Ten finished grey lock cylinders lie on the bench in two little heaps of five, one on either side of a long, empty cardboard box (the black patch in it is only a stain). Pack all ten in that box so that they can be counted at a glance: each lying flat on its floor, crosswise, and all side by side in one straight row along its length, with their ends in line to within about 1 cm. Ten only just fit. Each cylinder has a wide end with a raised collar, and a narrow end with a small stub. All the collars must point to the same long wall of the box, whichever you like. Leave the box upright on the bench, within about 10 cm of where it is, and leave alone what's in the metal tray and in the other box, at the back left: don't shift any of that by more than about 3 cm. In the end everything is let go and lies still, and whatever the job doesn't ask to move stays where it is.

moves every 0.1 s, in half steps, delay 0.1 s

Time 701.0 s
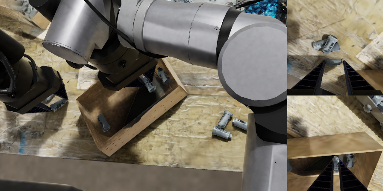C568 R455674304500600501585499553013e507593279 L403677297500600500585500552040e351577268

R502512500 L500502500500500500466
R502508498 L500502500500500500466
R500504498498500500514 L500468500500500500466
R502502498498500500512 L500434500
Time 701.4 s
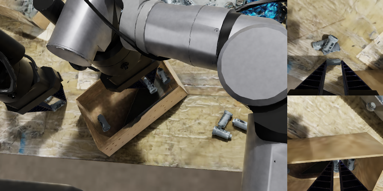C568 R455676304500600501585499553015e508594279 L402676296500600500586500552035e351577267

R502468500500502500508 L503416508504492499490
R502436500 L503416506504482499490
R496416503 L510434503502472500490
R498414502 L518454502502466500490
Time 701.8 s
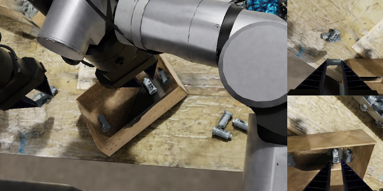C568 R456667304501600500585499552024e508591278 L403661296500600500580500560035e350572263

R515440492500520502500 L524476497502462500490
R534466479500542502500 L529490494502460500490
R552486463500560500500e568466479 L535498489500456500490
R560496452502572500500e579468473 L537500487500452500490
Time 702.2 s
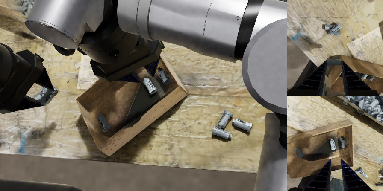C568 R460656300500600500595500531024e514584275 L408656296500600501557500582035e352569263

R575502445502582498500 L539500487500450500490
R578504437498590500500 L541500486500448500490
R580504437498598500500 L543500486500450502490
R580504437500604500500 L542500484500450502490
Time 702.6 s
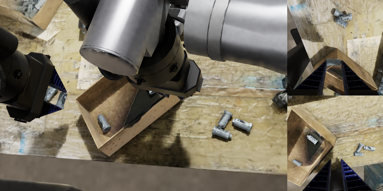C568 R474656289500600501593500464024e533578267 L416656293500600500519500598035e357566265

R575504440500604500500 L543500486500450500490
R567502445500604500500 L541500486500452500490
R554510454500598500500 L539500487500454500490
R543518462498594500500 L537500487500458500490e542472500
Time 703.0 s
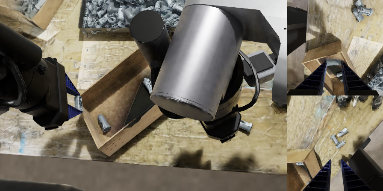C568 R489656278501600501538501407024e550575253 L425656291500600500480500598035e364563268

R523528479498586500500 L533500490500462500490e540474499
R507536493500578498500 L527498492500466502490
R501532496500562498500 L523498493500472502490
R499528494500548500500 L520498495502478500490
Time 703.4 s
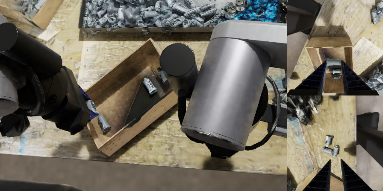C568 R493662276502600500475501403024e554575247 L432656288500600499453500588035e372559268

R499516496500524500500e504512503 L510500499500488500490
R501506496e504512501
hold
hold
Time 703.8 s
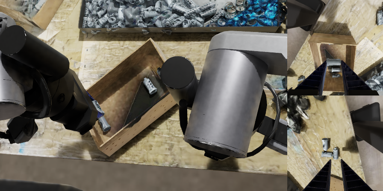C568 R493664275502600500460501408024e554576248 L434656288500600500447500585035e374558268

hold
R498526498500506500500 L500526498
R498552498500512500500 L500554498
R499556492496508501500 L497566492
R501546492 L497566492
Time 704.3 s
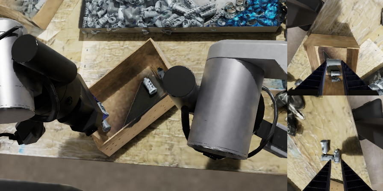C568 R492671276502600501456501410024e554578250 L434663288500600500446500584035e376560270

R501532496 L497556494
R501522496 L495546495
R499510496500500500476 L497530496
R499504496500500500476 L497520494
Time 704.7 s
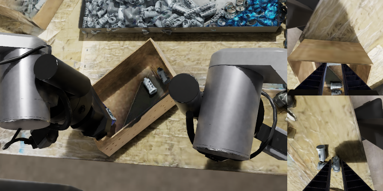C568 R492677276502600500455501411019e554581252 L433674288500600500447500584035e379563274

R500502498500500500488 L498510498
R500502498500500500488 L498504498e489512506
R500468498500500500488 L500500498502502500514e487514506
R498434498 L504498497500502498510
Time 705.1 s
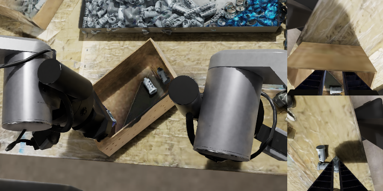C568 R492676275502600500455500411013e554580251 L433676287499600500447500585035e379564275

R497416504502478502490 L504466499500500500508
R499416506502458502490 L503432504
R484436516502442502490 L509414507
R467456523502428502490 L507414505
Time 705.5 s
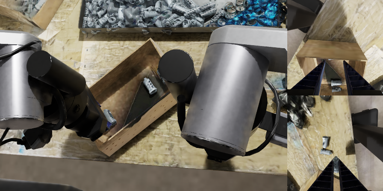C568 R492660275501600499477500403013e554575248 L432667287498600499446500584045e376563272

R451478525500414500490 L484438516502508498500
R442492532500404500490 L461464525502514498500
R432500533498398500490 L438486533500518498500
R428500536498396500490 L422496539500522498500
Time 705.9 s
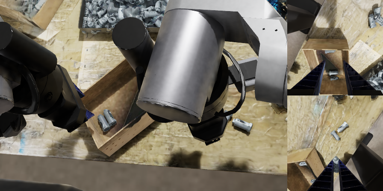C568 R482656280502600501546500411013e544576258 L427656290499600500454500589045e367561267

R422500539498394502490 L409502544500524500500
R419500543500394502490 L405500545500526500500
R421500541500400500490 L409508544500526500500
R424500538498404500490 L413518544500526500500
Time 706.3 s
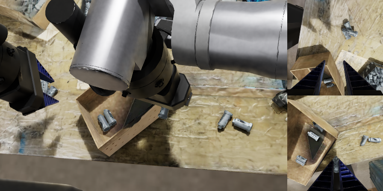C568 R466656288501600501597499474013e527580271 L408656299500600500474500597045e354567263

R430498536500414502490 L428528534500524500500
R436498535500422502490 L443534528500522500500
R449498527500438500490 L472532514500518500500
R459498522500452500490 L491526505500512500500
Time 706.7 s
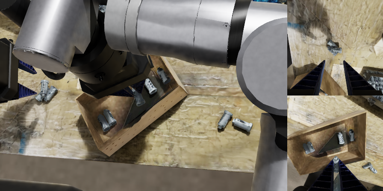C568 R453657295500600500592500538013e510584276 L395662306500600500493500600045e348571261

R480496513500474500490 L500514500500508500500
R495496505 L500504500
hold
hold
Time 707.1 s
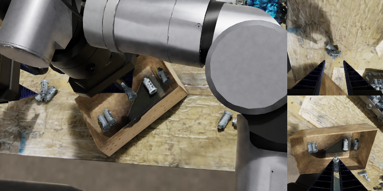C568 R449657297500600500585500553013e504585277 L394665306500600499497501600045e348572262

hold
R497526504 L500512500502498500500
R495554507 L498526500502494500500
R497570504 L497536496
R497568506 L499540496
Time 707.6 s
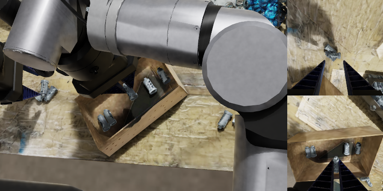C568 R448663298500600501585500553013e503588278 L394668306500600501495499600045e348573262

R498558502 L499532496
R502548498 L499522496
R502534498 L500510498498500500460
R502524498 L500504498498500500460
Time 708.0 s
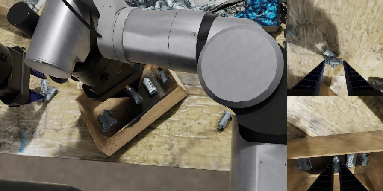C568 R448674299500600500585500553013e503593279 L394674306500600500495500600040e349575264

R500512498 L500500500500500500465
R500506498 L500500500500500500465
R500504500500500500514 L500472500500500500465
R500504500500500500512 L500444500
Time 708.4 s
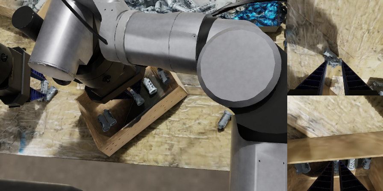C568 R448675299500600500585500553014e502594279 L394673306499600499495501600035e349574264

R500470500500502500509 L503428506502522500490
R500438500 L503426506502542500490
R499416504 L518442502502560498490
R500416502 L534460495502576498490
